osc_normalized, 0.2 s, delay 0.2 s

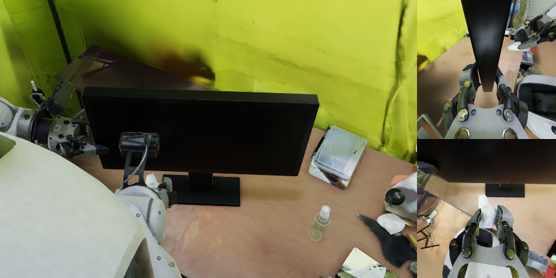R 358 26 171, 68 21 -70, 30 -95 1, 32. L 430 174 184, 27 -94 -19, -96 -27 -1, 31. Camera -44 -228 863, 62 22 -76, 33 -94 0

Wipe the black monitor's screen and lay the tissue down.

[0.000, 0.030, 0.035, 0.018, -0.005, 0.001, 0.58, 0.000, 0.000, 0.000, -0.003, 0.002, 0.003, 0.59]
